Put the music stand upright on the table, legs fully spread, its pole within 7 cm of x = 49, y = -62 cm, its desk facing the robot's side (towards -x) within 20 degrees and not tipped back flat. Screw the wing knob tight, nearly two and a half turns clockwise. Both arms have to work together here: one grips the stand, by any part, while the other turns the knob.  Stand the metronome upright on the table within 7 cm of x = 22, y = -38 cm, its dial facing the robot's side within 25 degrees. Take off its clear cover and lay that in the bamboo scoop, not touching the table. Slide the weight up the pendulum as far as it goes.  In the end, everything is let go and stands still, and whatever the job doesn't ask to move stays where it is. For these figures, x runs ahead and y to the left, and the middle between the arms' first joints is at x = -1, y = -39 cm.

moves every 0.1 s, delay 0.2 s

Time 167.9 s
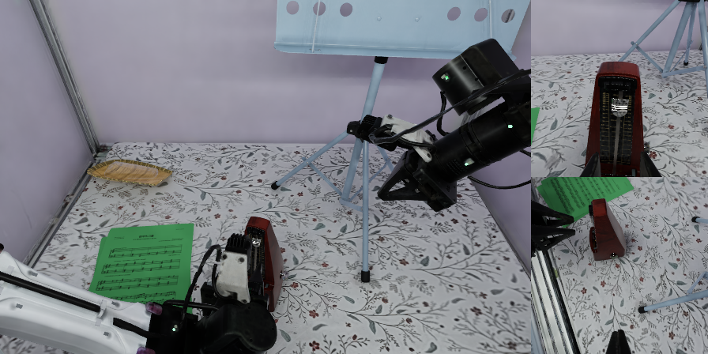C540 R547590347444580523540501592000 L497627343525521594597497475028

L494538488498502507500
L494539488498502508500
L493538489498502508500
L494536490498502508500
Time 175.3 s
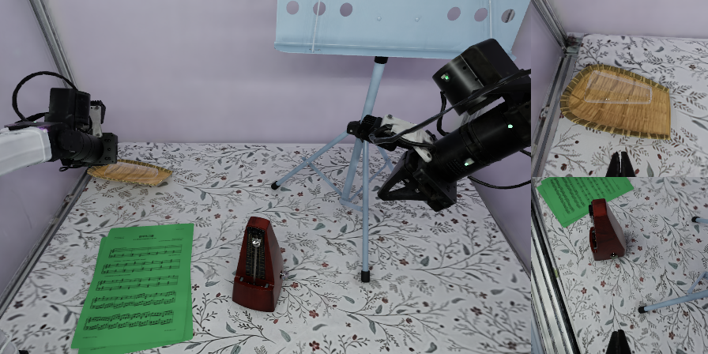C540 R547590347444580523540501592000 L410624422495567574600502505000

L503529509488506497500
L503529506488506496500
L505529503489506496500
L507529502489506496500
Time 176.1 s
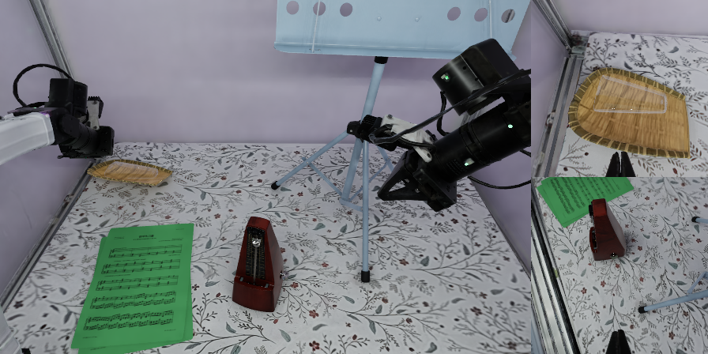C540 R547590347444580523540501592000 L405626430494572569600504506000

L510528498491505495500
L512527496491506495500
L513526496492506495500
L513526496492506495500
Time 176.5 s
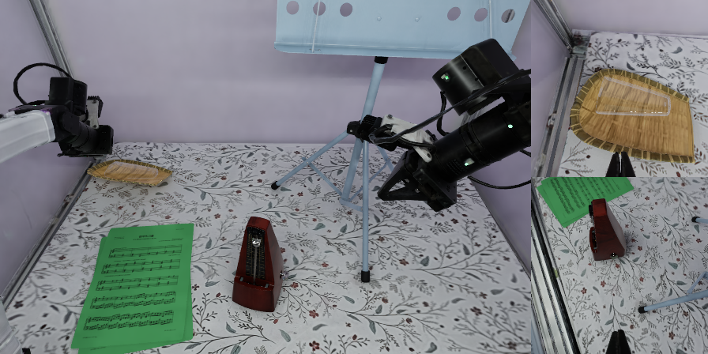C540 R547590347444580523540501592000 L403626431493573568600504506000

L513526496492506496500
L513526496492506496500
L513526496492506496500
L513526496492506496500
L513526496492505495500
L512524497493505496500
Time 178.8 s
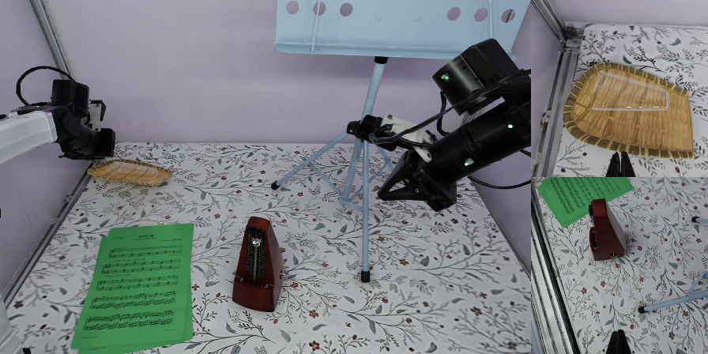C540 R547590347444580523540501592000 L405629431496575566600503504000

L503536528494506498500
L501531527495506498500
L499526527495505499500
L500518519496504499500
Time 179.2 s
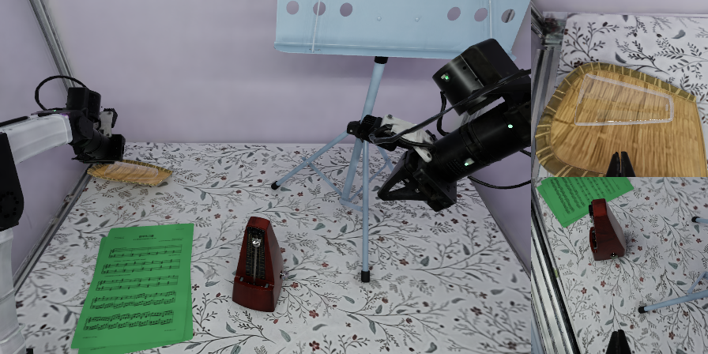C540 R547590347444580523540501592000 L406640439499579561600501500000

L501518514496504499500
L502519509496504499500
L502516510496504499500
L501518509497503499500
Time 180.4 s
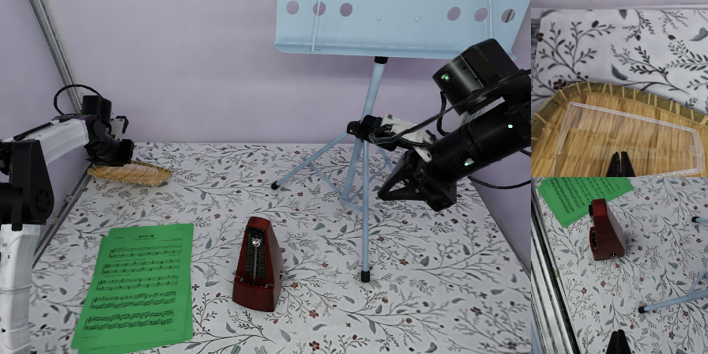C540 R547590347444580523540501592000 L405652451502582558600501495000

L502506504
L502502504
L502500503
L502500503
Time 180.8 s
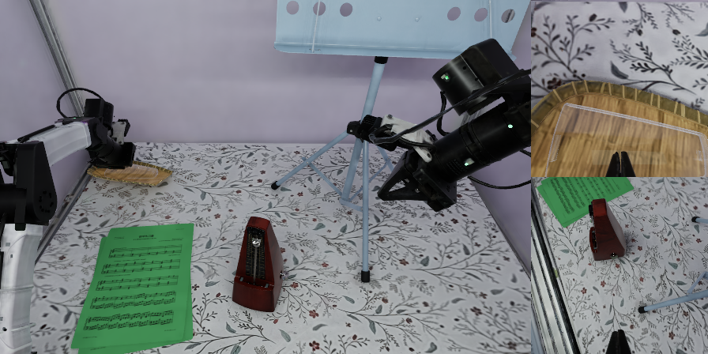C540 R547590347444580523540501592000 L405655452502582557600501495000

L502501502
L502501502
L502501502
L502501502
L502501502
L502501502
L501501502
hold
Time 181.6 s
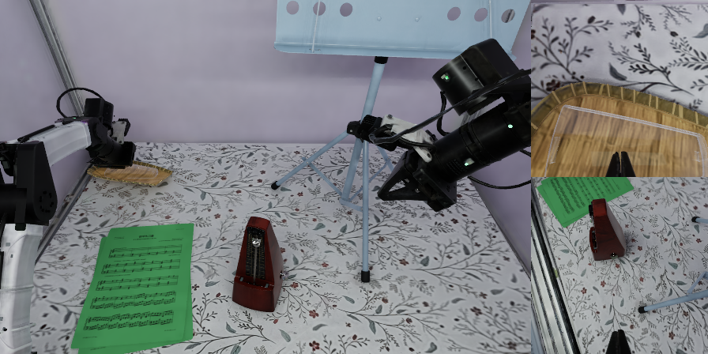C540 R547590347444580523540501592000 L405655452503582557600500494000

hold
hold
hold
hold
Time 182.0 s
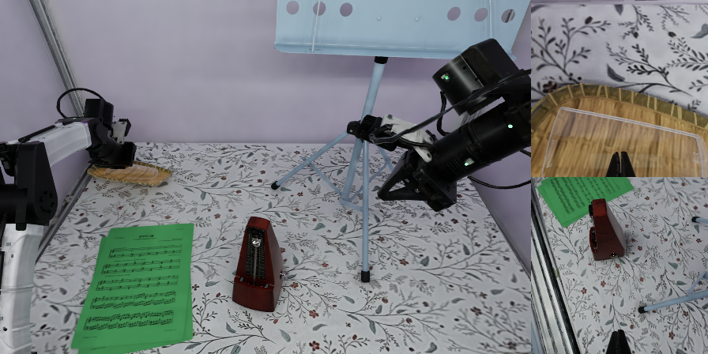C540 R547590347444580523540501592000 L406655452504582557600500494000

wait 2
L500505501
L500509501
L500513502
L500516501
L500515497
L500514494
L499514488
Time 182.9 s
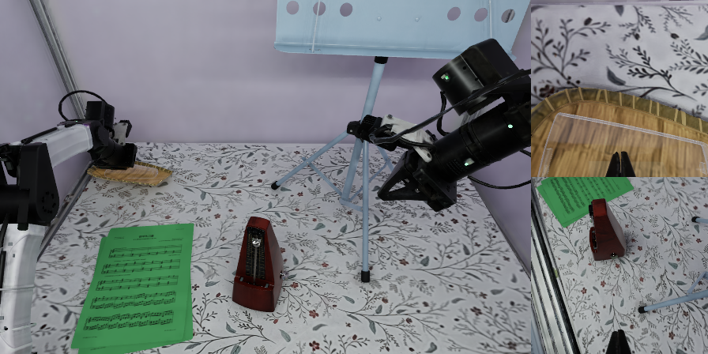C540 R547590347444580523540501592000 L406657454504581559600500494000

L499514482496500500500
L499513479494500500500
L498513475492499501500
L498513472491499501500
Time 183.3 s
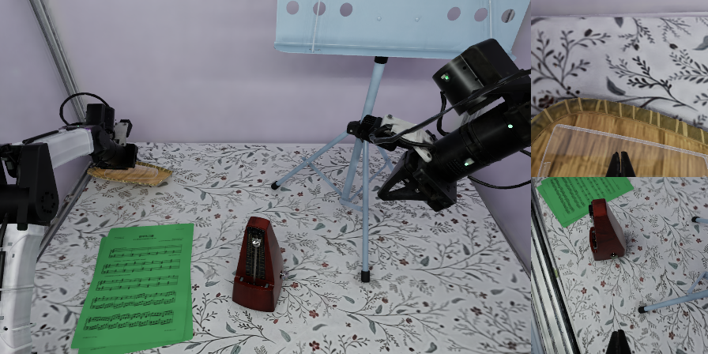C540 R547590347444580523540501592000 L406658456504577563600500493000

L498514471491499501500
L498514469490499500500
L497514469490499500500
L497514470490499500500
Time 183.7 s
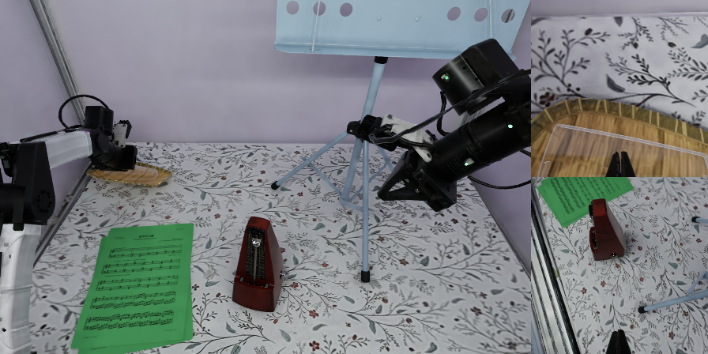C540 R547590347444580523540501592000 L406657454505576564600500493000

L498514472490499501500
L498514474490499501500
L498514476490499501500
L498514476490499501500
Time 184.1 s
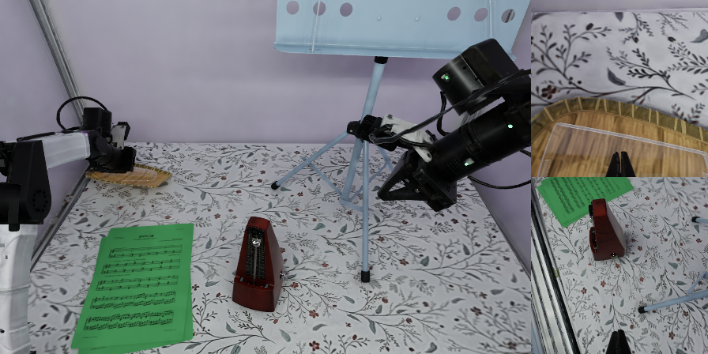C540 R547590347444580523540501592000 L405657452505576564600500493000

L498514476490499501500
L498514476490499501500
L498514476490499501500
L498514476490499501500
L498514476490499501500
L498513478490499500500
L498513482491499500500
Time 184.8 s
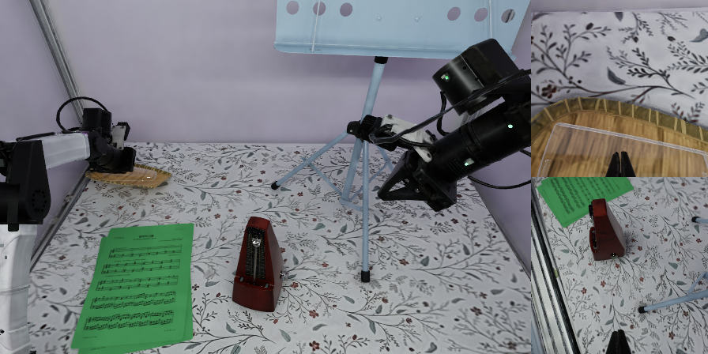C540 R547590347444580523540501592000 L406657452505576564600500493000

L499513486492499500500
L499513488493499500500
L499513488493499500500
L499512488493499500500
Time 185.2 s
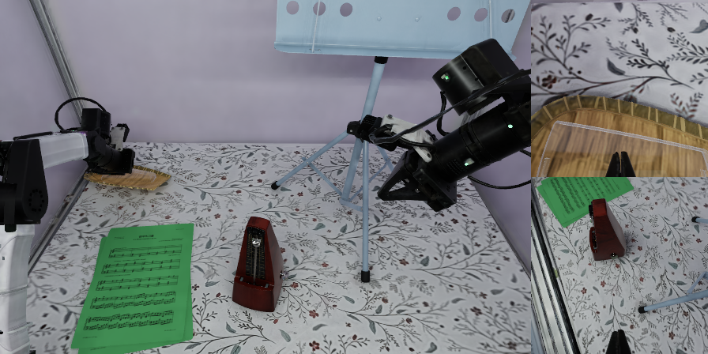C540 R547590347444580523540501592000 L405657450505578563600500493000

L499513488493499500500
L499512488493499500500
L499512488493499500500
L500495495498500500540
L501478502503501501540
L501462510508501501540
L501447519514501502540
L502442519514505504540
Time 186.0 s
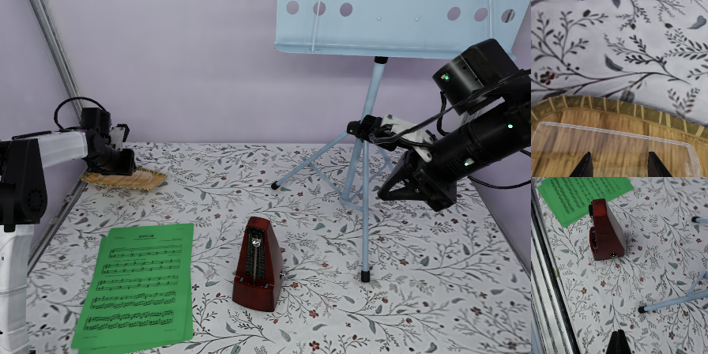C540 R547590347444580523540501592000 L406657449505579561600499492041

L503438518514508507533
L505438516513514511514
L506442513512518514507
L508449510510521516500
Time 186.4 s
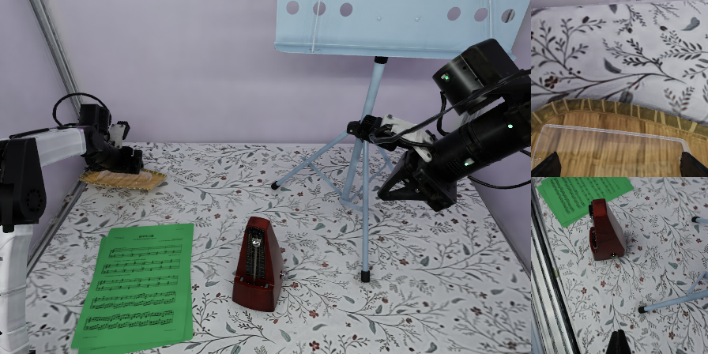C540 R547590347444580523540501592000 L406654449505579561599503488090

L510455508509523517500
L512459506508524517500
L512459506508525517500
L513458506508525516500
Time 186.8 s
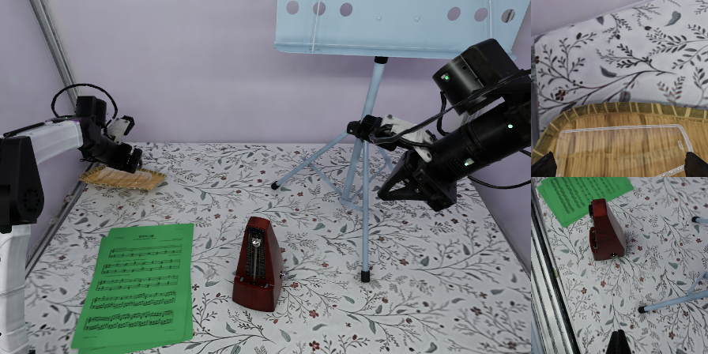C540 R547590347444580523540501592000 L406650448505580560594516471094

L514457507508526516500
L515459507508526516500
L516462507507527516500
L517467507507527515500
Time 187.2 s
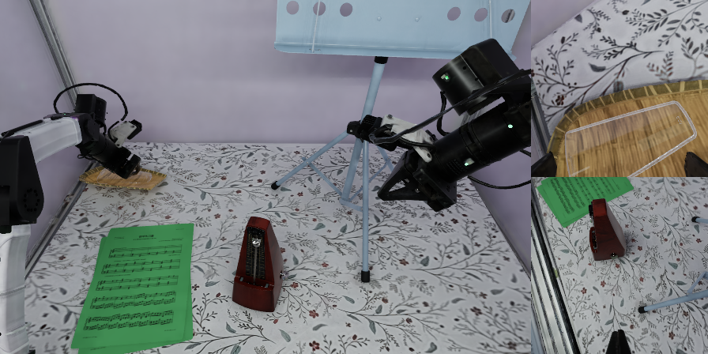C540 R547590347444580523540501592000 L406649445506583556583528451094

L517471507506528515500
L517477508505528515500
L516481508505528515500
L516486509504527515500
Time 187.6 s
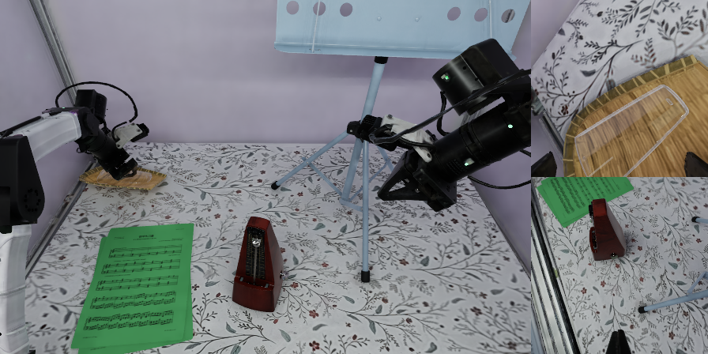C540 R547590347444580523540501592000 L407647444506585553567536435094

L516494507503527515500
L515498507501527515500
L514502507501527515500
L512502509501520511500
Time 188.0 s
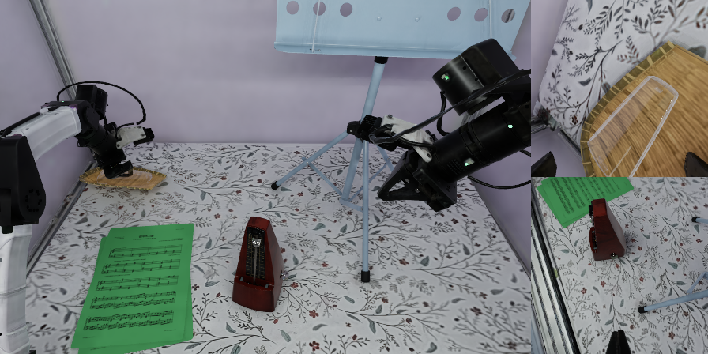C540 R547590347444580523540501592000 L408645442506586550541544420094

L511503508501520512500
L511502508501521513500
L510500509502517510500
L511501508502518511500
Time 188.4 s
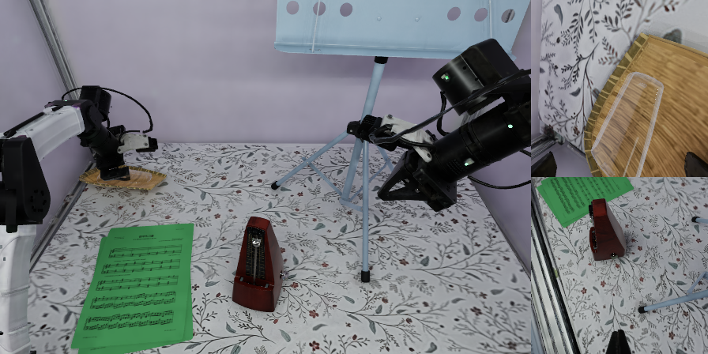C540 R547590347444580523540501592000 L409647441506588546519544412094

L510502508501520512500
L509501509502516510500
L509499511503512507500
L509499510503507504500
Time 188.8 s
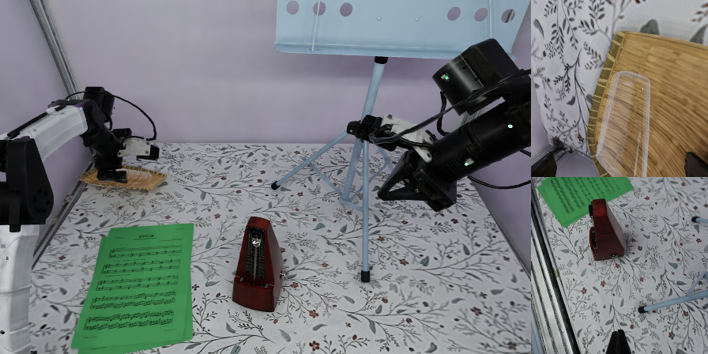C540 R547590347444580523540501592000 L410648440505590543500543410094

L508498511504504502500
L509497511504502501500
L509497512504502500500
L509497512504502500500
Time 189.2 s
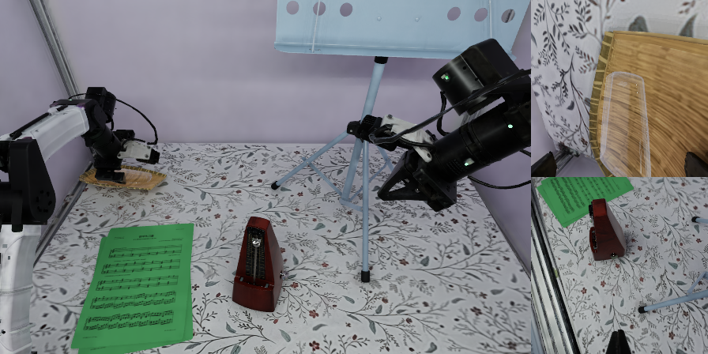C540 R547590347444580523540501592000 L410648440504591542493542410094

L509497512504502500500
L509497512504501500500
L509497512504501500500
L509497512504501500500
L509497512504501500500
L509497512504501500500
L509497513504501500500
L508497511504501500500
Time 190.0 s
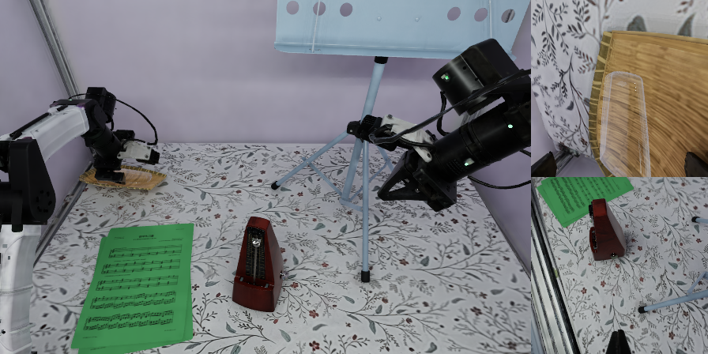C540 R547590347444580523540501592000 L410648440504591542492542410094

L505497508503501500500
L502497506
L501497506
L501497506
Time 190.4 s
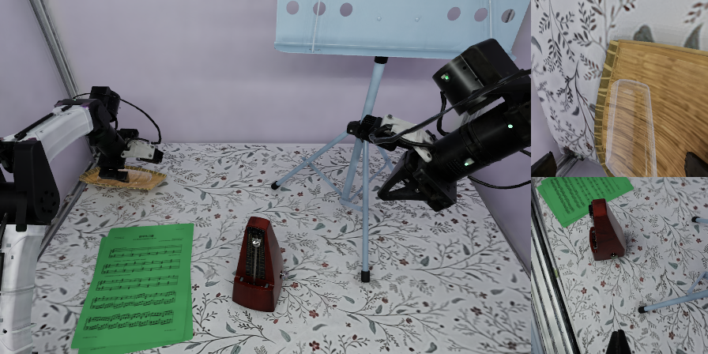C540 R547590347444580523540501592000 L412648441505590543491543410094

L501497506
L501497506
L501497506
L501498505
L501499504
L501499503
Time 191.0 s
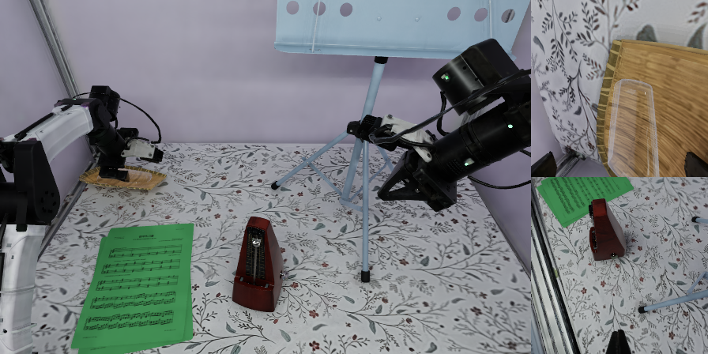C540 R547590347444580523540501592000 L412648442505590544491544411094

L501499502
L497505501498496500500
L494511499494491500500
L493515498493490500500
L494519493491490500500
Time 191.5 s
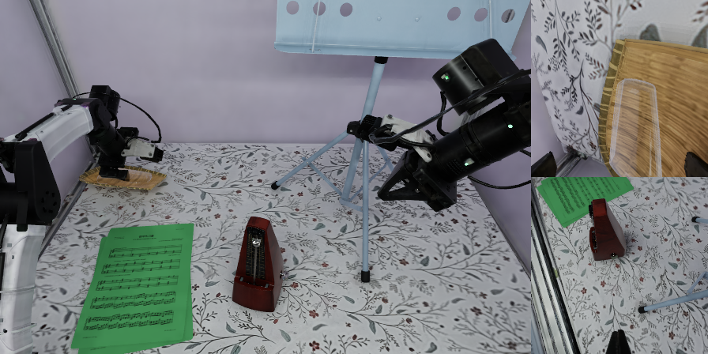C540 R547590347444580523540501592000 L412648442504590544491544411094

L497520489492492499500
L499516491495495499500
L501513494497496499500
L502516494497497499500
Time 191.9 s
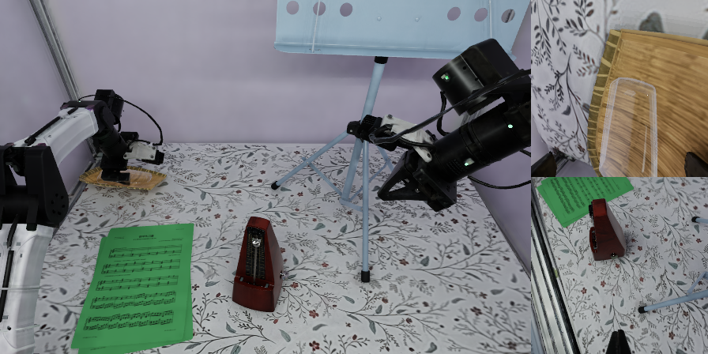C540 R547590347444580523540501592000 L410653443501592540496540408094

L503515495498497499500
L504515496499497499500
L503514496499497499500
L503511497
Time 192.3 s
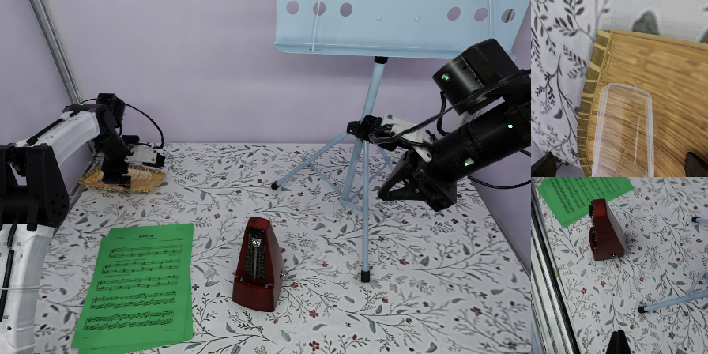C540 R547590347444580523540501592000 L410656442500592538497538408094

L502509498
L502509497
L502506496
L502504495
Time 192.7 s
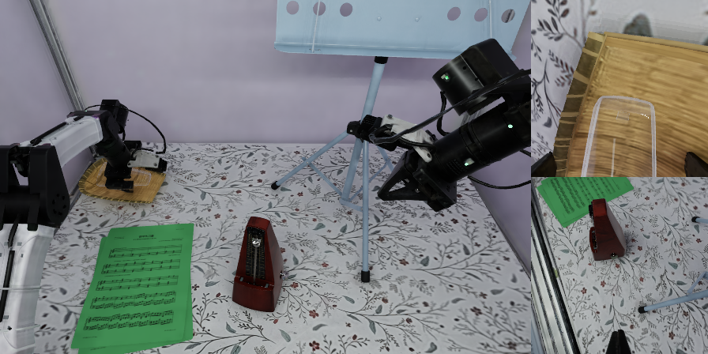C540 R547590347444580523540501592000 L411659442500592538497538408094

L501504495
L501504494498498499500
L501505494498498499500
L501505494498498499500
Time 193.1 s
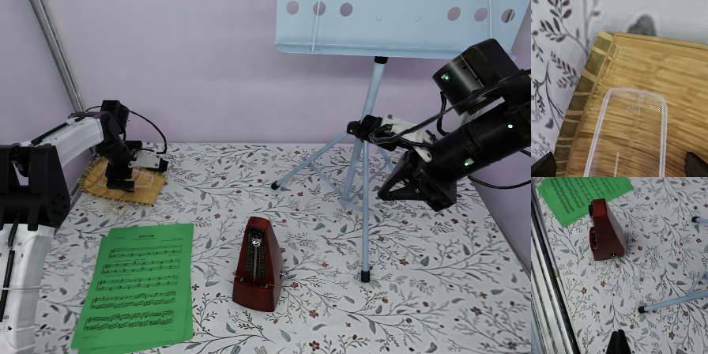C540 R547590347444580523540501592000 L411659443500592539498539408094

L501504494498498499500
L501504494498498499500
L501505494498498499500
L501505494498498499500
L501505494498498499500
L501504494498498499500
L501505494498498499500
L501505494498498499500
L501504494
L502504495498498499495
L503505497498498499495
L504505499498499499494
L505505501498499499494
L504504503498499499494
L504503503498498499494
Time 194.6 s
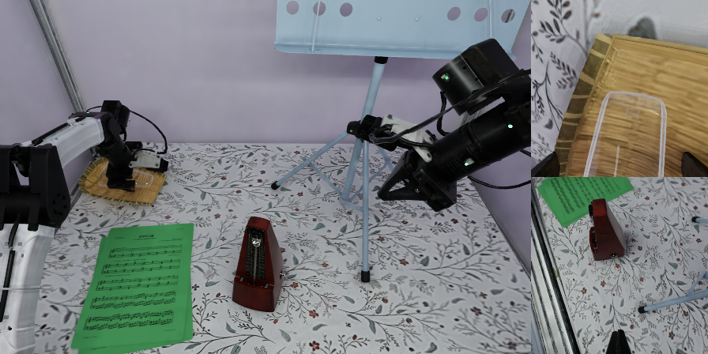C540 R547590347444580523540501592000 L412660443500592539498539408087

L503503500498498499494
L502502497498498500494
L501502496498499500494
L501502497498499500494
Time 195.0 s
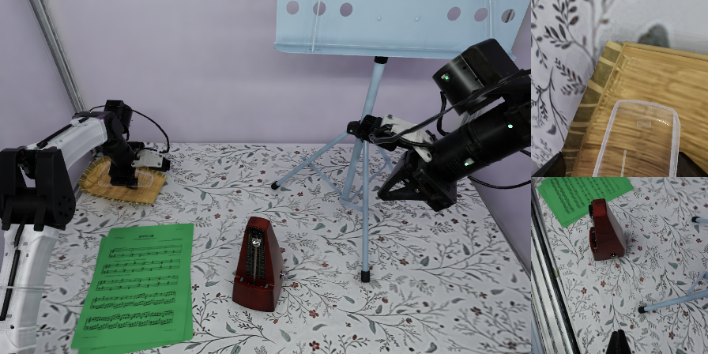C540 R547590347444580523540501592000 L413660445500592539498539408079

L501502497498499499494
L500501497498499499494
L500501497498499499494
L501501498499499499494
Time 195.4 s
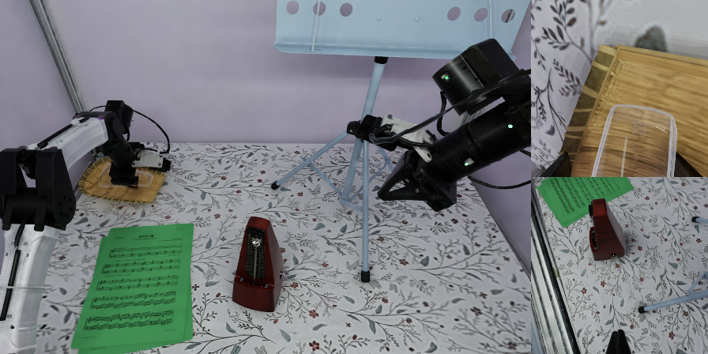C540 R547590347444580523540501592000 L413661444500592539498539408070

L501501499499499499494
L501501499499499499494
L501501499499499499494
L501501499499498499495
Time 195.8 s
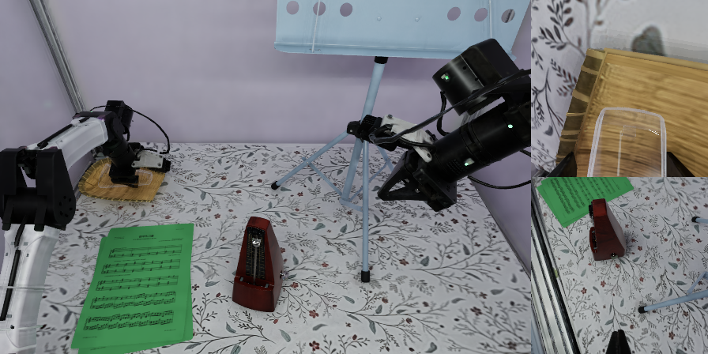C540 R547590347444580523540501592000 L413661444500592538498538408062

hold
hold
hold
hold
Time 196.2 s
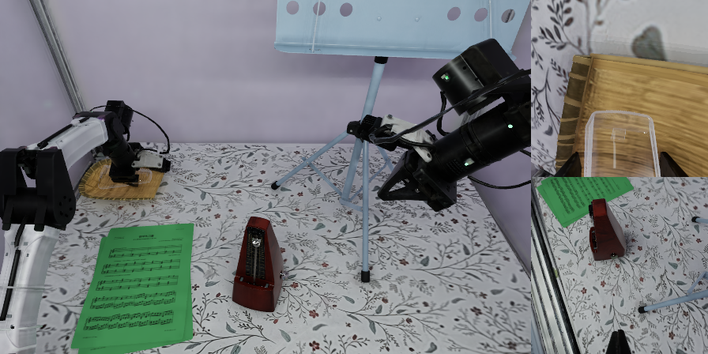C540 R547590347444580523540501592000 L413661444500592538498538408056

L501502499499499500495
L501503499499500500495
L500505500500500500492
L500506500500500500492
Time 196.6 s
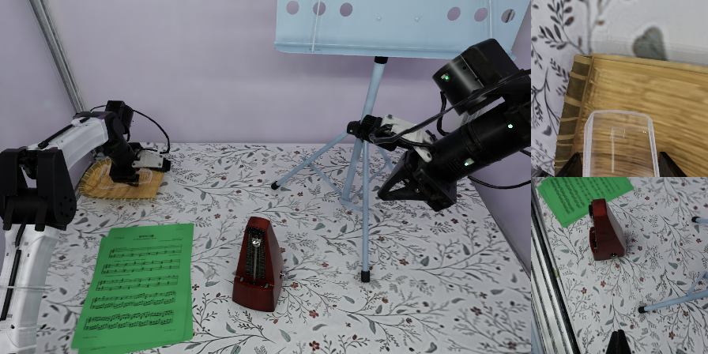C540 R547590347444580523540501592000 L413661444500593538499538407054

L500506500500500500495
L500506500500500500495
L501506503500502500506
L503506506500503500500
